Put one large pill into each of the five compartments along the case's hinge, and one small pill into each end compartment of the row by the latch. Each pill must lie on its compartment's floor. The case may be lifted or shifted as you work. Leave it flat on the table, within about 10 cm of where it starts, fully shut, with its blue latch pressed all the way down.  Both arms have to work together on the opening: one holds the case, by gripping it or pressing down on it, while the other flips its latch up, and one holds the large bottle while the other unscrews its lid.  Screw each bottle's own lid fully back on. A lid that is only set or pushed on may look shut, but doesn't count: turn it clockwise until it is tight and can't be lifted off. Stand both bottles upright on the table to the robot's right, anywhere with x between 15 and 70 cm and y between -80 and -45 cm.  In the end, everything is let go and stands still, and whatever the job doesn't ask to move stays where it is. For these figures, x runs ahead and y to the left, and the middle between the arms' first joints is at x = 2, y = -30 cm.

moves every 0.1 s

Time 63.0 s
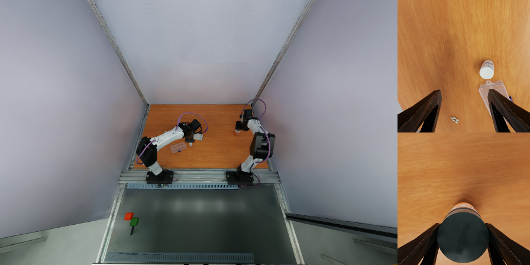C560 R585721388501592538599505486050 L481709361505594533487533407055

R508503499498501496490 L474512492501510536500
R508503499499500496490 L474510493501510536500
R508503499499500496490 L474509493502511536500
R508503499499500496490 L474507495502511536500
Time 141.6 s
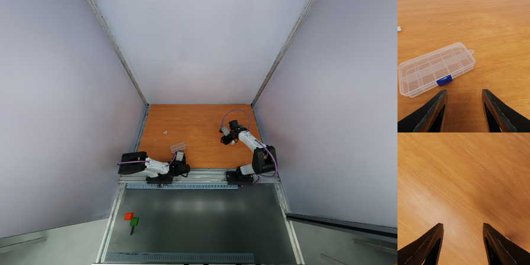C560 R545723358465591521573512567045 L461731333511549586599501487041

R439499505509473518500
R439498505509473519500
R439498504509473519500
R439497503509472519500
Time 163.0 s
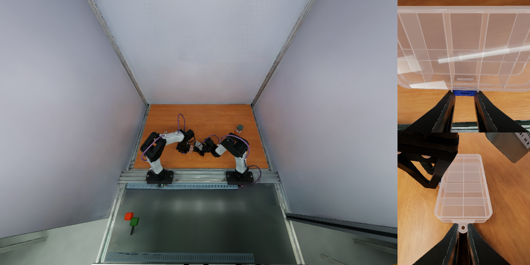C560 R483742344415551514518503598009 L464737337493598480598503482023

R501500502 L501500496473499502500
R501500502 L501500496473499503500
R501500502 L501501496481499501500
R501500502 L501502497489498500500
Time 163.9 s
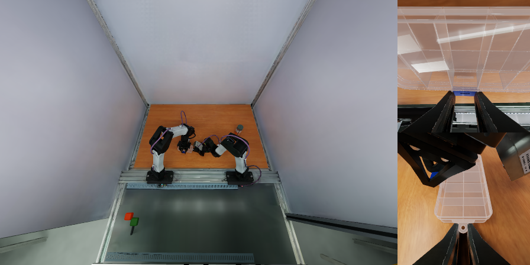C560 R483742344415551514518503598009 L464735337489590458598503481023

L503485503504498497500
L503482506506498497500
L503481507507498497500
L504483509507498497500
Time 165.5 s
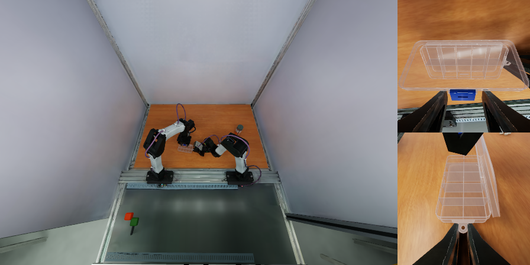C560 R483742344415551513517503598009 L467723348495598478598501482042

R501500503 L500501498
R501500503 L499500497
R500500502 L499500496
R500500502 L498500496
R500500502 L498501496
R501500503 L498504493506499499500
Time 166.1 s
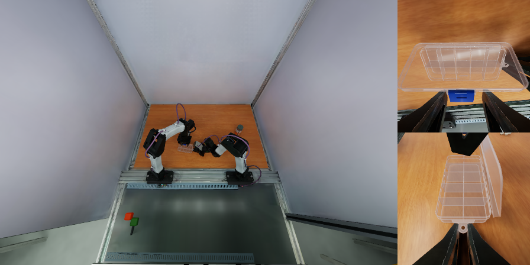C560 R483742344415551513517503598009 L467723349496598479598500482042

R501500503 L497508491513499498500
R501500503 L496511488519499497500
R500500503 L497512488522498497500
R500500503 L500513496524498497500
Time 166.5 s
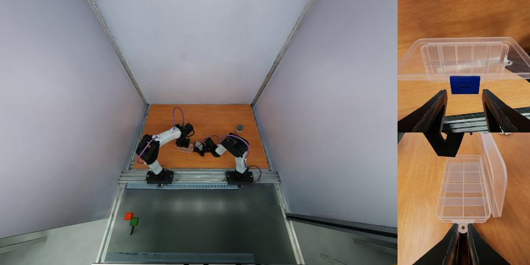C560 R483742344415551513517503598009 L466724345500600497598499481042

R500500502 L501513503525497497500
R500500503 L502508515524497497500
R501500503 L503503524524497497500
R501500503 L504502531518497498500
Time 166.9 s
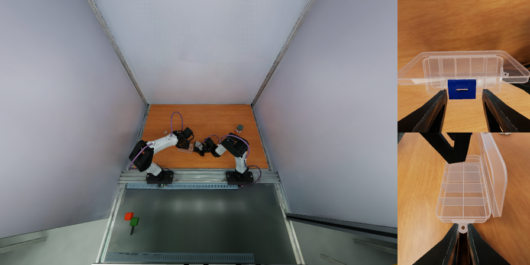C560 R483742344415551513517503598009 L467725348505598520598499481042

R500500502 L504504531513497499500
R500500502 L503509530506498501500
R500500503 L502513532503499502500
R501500503 L503516533
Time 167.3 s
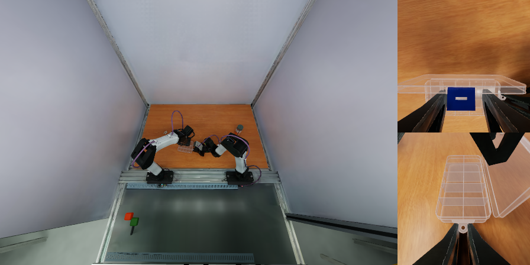C560 R483742344415551513517503598009 L469726357505596527599499484042

R501500503 L503517531
R500500503 L502514521
R500500502 L501511512
R500500502 L498499492
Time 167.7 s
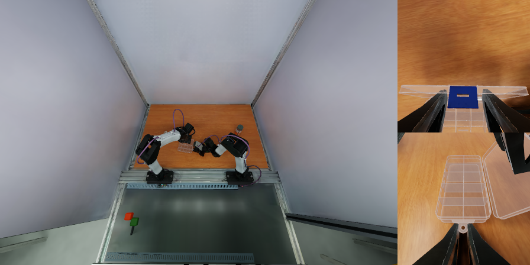C560 R483742344415551513517503598009 L469728363505596528599500483042

R500500503 L496489477
R501500503 L495488475
R501500503501502499528 L481489469
R501500503501502499528 L467496467496499503500
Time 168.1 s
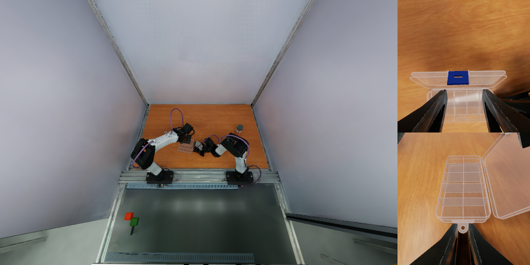C560 R483742344415551513517503598023 L469721360509594532598497481042

R500500503501502499524 L465506470495498505500
R501500503 L459510480495498504500
R501500503 L456514489495500504500
R501500503 L448518493494501504500
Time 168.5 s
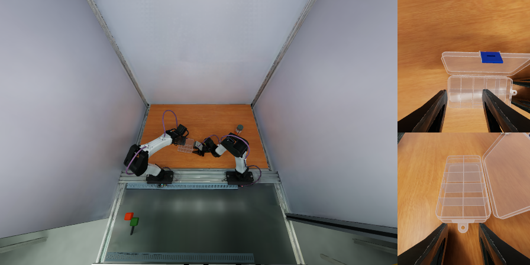C560 R483742344415551513517503598035 L457720357506595532599499486042

R501500503 L461516492495502503500
R508496502 L467515498494503502495
R515491500 L469517503492502501495
R522487499 L462519509490500501490
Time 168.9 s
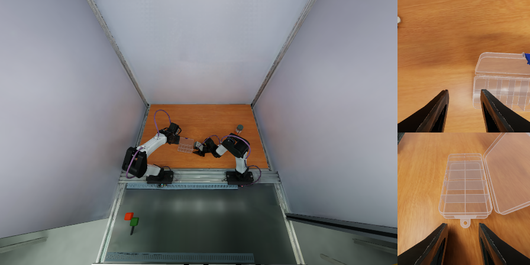C560 R485741343416552513518504598035 L445721359503595530599500489037

R518487500 L470518506491500501490
R520484502503500503500 L478515512490501500490
R524485498502499504500 L481512518490500499495
R531484494501498505500 L475513525488497499500
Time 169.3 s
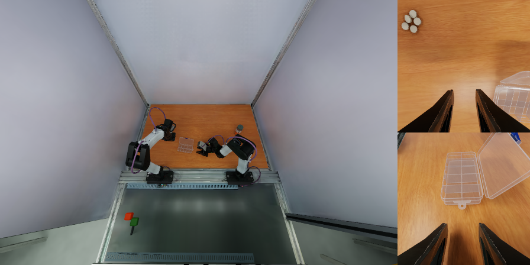C560 R493738342416552515520504598035 L436724366501597524600500494026

R523482496502497505500 L479514516488497500500
R522479496504496507500 L480515513487497500500
R524480493503495507500 L480515513486497499500
R531483490502495507500 L475516518486495499500
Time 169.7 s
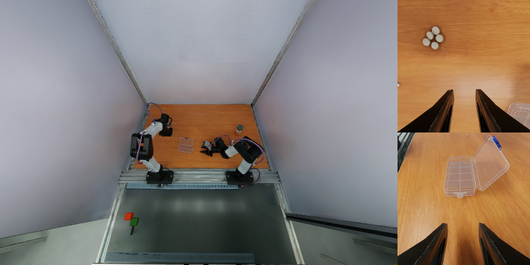C560 R501733342413547517521503598035 L428726376499599516600501500026

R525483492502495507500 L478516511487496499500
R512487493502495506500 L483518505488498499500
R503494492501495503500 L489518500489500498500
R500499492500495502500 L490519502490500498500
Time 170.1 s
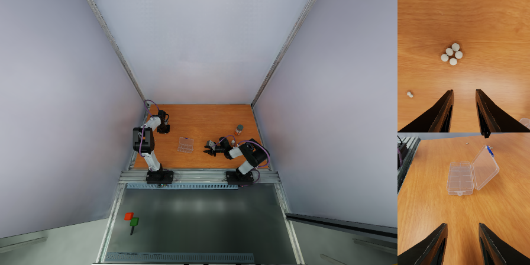C560 R506730341411543516519503598035 L422728382498599510600502504026

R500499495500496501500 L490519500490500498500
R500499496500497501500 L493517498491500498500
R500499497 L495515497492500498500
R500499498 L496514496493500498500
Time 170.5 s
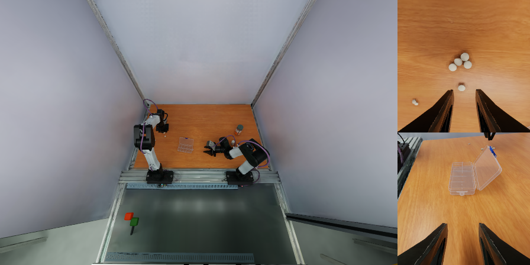C560 R506730341411542515518503598035 L418731385497600507600502506026

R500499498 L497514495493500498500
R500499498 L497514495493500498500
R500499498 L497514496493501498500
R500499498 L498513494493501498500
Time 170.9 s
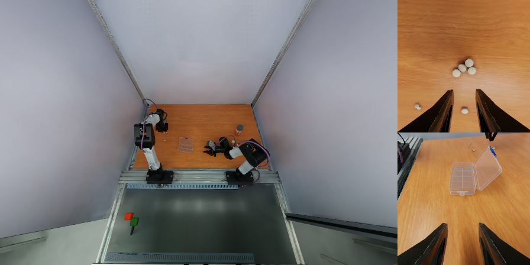C560 R506730340411542515518503598035 L417732387497600506600502506026

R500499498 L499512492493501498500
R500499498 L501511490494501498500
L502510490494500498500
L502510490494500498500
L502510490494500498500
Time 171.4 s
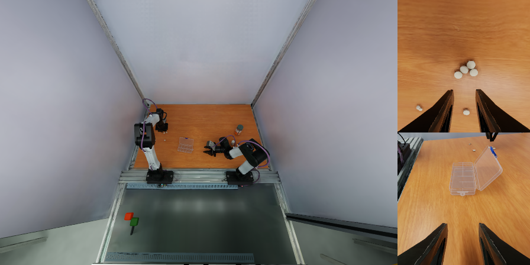C560 R506730340411542515518503598035 L416732387497600505600502506026

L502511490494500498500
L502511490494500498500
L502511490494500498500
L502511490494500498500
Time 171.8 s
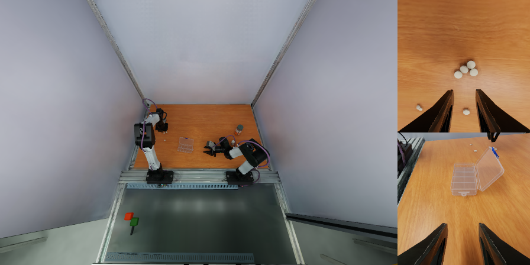C560 R506730340410542514516503599035 L416732387497600505600502506026

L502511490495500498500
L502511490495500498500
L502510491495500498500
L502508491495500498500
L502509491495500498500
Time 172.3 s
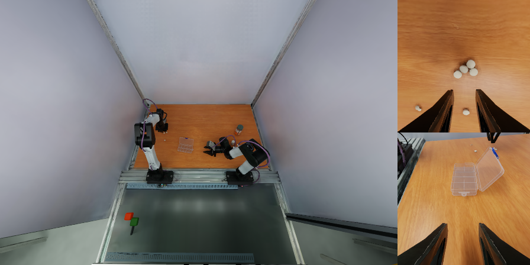C560 R506730340410542514516503599035 L417733387498600504600502506026

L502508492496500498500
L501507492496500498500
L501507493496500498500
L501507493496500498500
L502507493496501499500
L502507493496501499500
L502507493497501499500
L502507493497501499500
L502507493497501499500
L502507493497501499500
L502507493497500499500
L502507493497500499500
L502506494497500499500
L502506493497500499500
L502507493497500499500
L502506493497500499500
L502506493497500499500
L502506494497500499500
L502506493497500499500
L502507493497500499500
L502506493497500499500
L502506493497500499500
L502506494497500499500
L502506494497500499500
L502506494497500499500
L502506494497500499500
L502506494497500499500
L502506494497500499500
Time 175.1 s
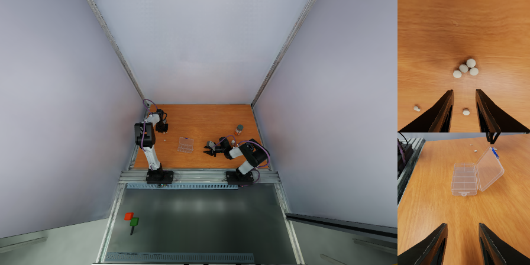C560 R506730340410542514516503599035 L417734386498600502600502506026

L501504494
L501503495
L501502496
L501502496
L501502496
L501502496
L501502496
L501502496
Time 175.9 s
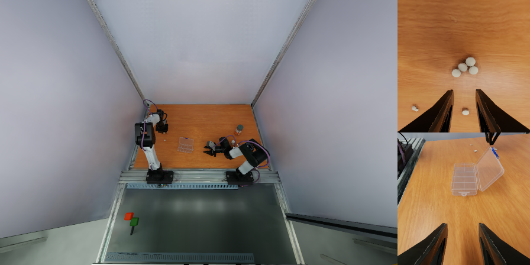C560 R506730340410542514516503599035 L417734385499600501600501506026

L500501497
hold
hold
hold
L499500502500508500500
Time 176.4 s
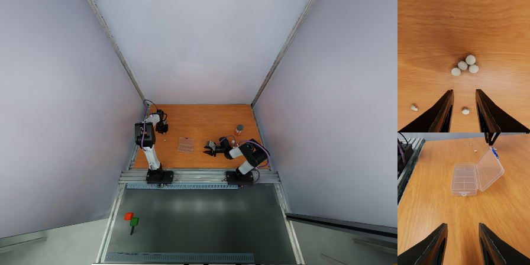C560 R506730340410542514516503599035 L417735385499600500600501505026

L497500503500516500500
L496501505500523501500
L494500507501527501500
L493499509501529501500
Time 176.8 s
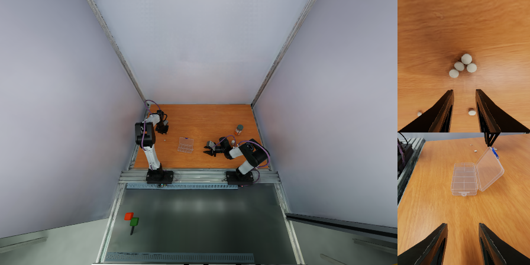C560 R506730340410542514516503599035 L416736384499600498599501486026

L492497511502530501500
L492496514503530501500
L492496515503530501500
L493498514503526501500
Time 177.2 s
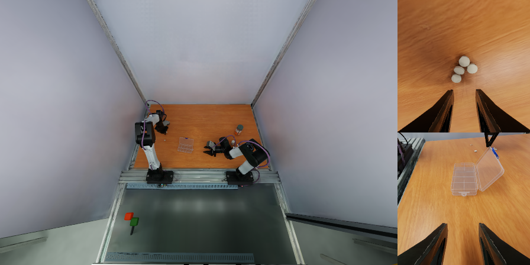C560 R506730340410542514516503599035 L415737386499600498592500460026

L494500513502521500500
L495502512501517500500
L495502513502513500500
L496499511502509500500
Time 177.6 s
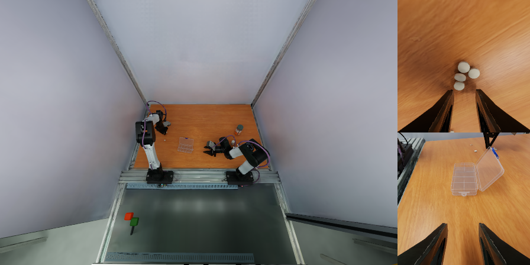C560 R506730340410542514516503599035 L414739386499600497584499446026

L497496510503505500500
L497494510503503500500
L497493511504501500500
L497493511504501500500
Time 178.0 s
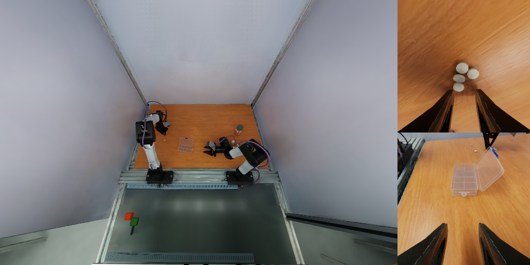C560 R506730340410542514516503599035 L414740386499600496582499443026

L497494511504500500500
L497494511504500500500
L497494510503500500500
L497494510503500500500
L497494510503500500500
L497494511504500500500
L498494511504500500500
L498494509503500500500
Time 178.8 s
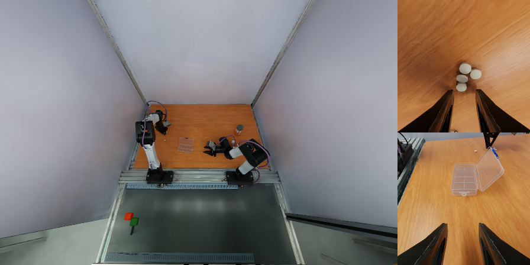C560 R506730340410542514516503599035 L413739387499600497582499443026

L499495507
L499495507
L499496507
L499496507
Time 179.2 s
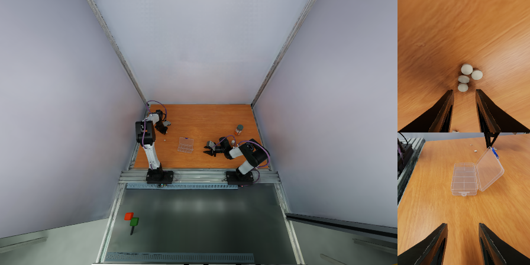C560 R506730340410542514516503599035 L413739388499600498582500442026

L499497505
L499498503
L499499503
L499499502
L499498502
L499498502
L499499502
L499499503
L500501502
L500504502499500500500
L500505502
L500507502
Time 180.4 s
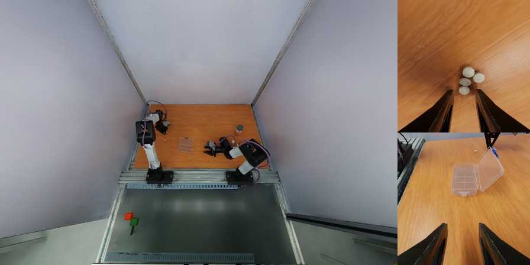C560 R506730340410542514516503599035 L413740388499600497582499442026

L500507503499500500500
L500504503
L500502504
L500502503
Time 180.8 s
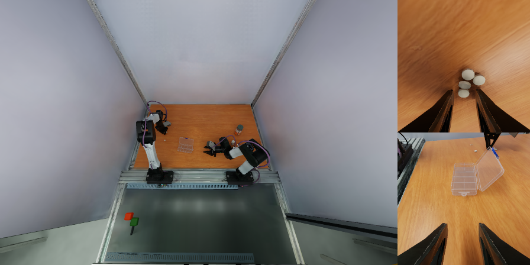C560 R506730340410542514516503599035 L413741388499600496582498442026

L500502503
L500502503
L500502503
L500502503
L500502503
L500502503
L500502503
L500502502
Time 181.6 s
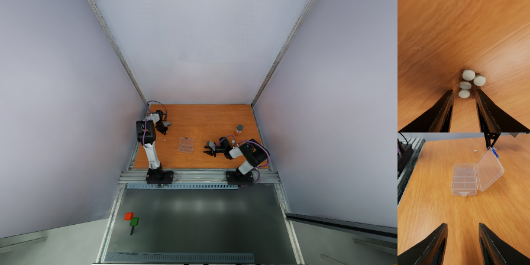C560 R506730340410542514516503599035 L413741388499600495582498442026

L501500503
L501498503502500500500
L502500504
L502502505
L502502504
L502502505
L502502504501500500495
L502502504501500500495
L502502504501500500494
L503502503501500500494
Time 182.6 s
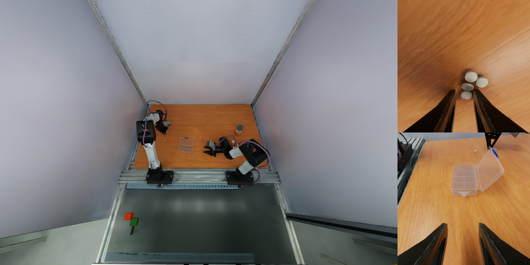C560 R506730340410542514516503599035 L413741389498600496582499442020

L503502502501500500494
L503501501501500499494
L504502500500500499494
L504501500500500499495
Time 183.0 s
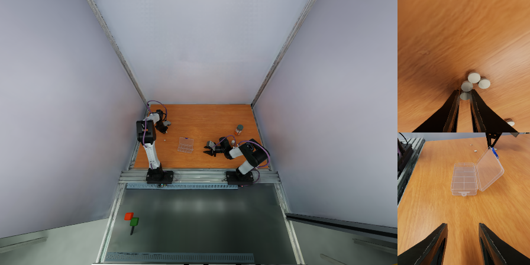C560 R506730340410542514516503599035 L413741390498600497582500442013

L504501499500500499495
L504501499500500499495
L504501499500500499495
L504502499500500499495
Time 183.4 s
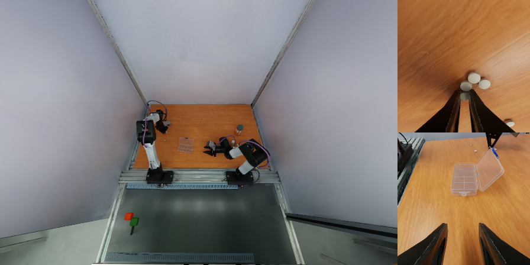C560 R506730340410542514516503599035 L413741390498600497582500442010

L504501499500500499495
L505482497504499500507
L507463495509499500500
L517462484509496500500
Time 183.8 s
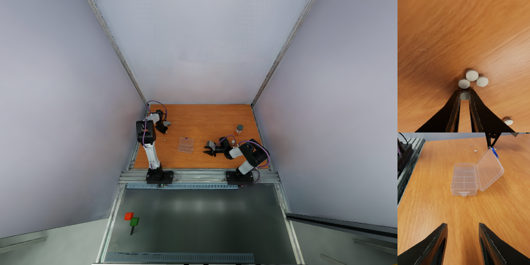C560 R506730340410542514516503599035 L413739388498600498582500443010

L525461476508493500500
L532469472506491500500
L535482469502490500500
L534491466500488500500
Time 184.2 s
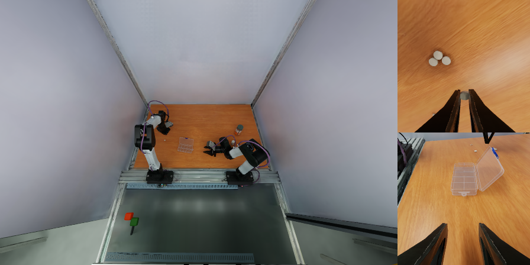C560 R506730340410542514516503599035 L422732380498600501584502446010

L532493465500486500500
L522491474501488500500
L522489475502488500500
L523490474502487500500
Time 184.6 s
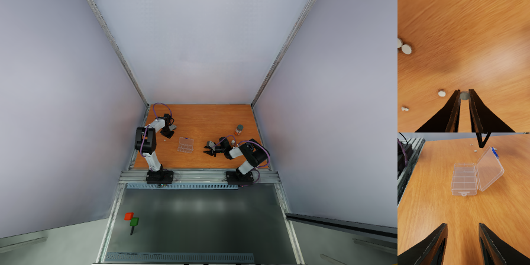C560 R506730340410542514516503599035 L430732371498600498588501453010

L528492466500486500500
L523492473501489500500
L525492475501489500500
L526493473500487500500
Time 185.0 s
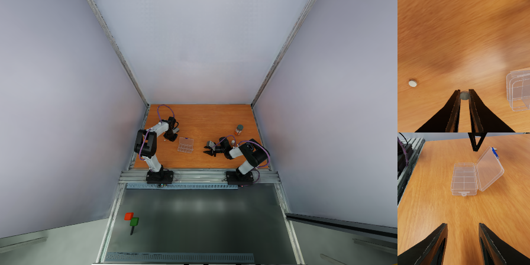C560 R506730340410542514516503599035 L438732363498600497592501460010

L531494467499486500500
L525494473500489500500
L527493478500489500500
L530494482501488500500
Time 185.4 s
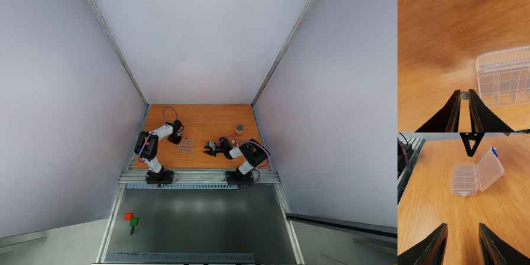C560 R506730340410542514516503599035 L448732357498600496594500466010

L537494482501488500500
L531494485501491500500
L531494489501490499500
L533493493502489499500
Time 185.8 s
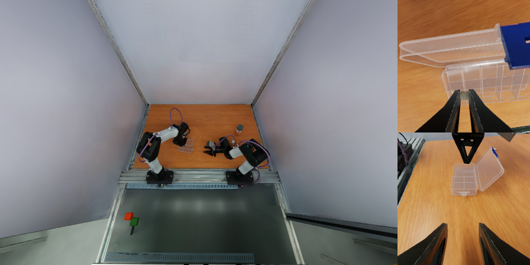C560 R506730340410542514516503599035 L459731352499600496596500471010

L538493494502489499500
L534494494502491500500
L528497494501491500500
L521498496501492501500
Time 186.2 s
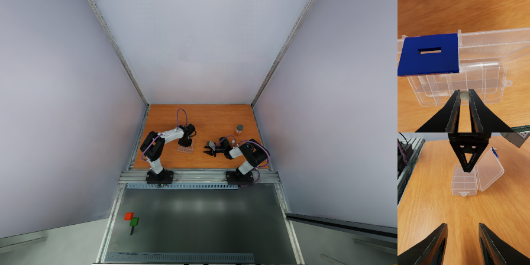C560 R506730340410542514516503599035 L469731350500600497597500476010

L519499497501493501500
L517498498501494501500
L515497498501495501500
L512497499501495501500
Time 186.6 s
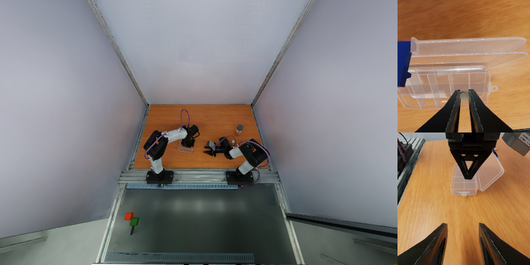C560 R506730340410542514516503599035 L475733349499600497598500479010

L510496499501496501500
L509497497501496501500
L509496497501497501500
L509496498501497501500
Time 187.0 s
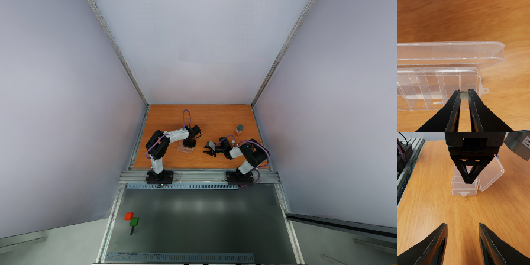C560 R506730340410542514516503599035 L477733349499600496598500481010

L506496499501497501500
L503495499501497501500
L500495499
L500495499
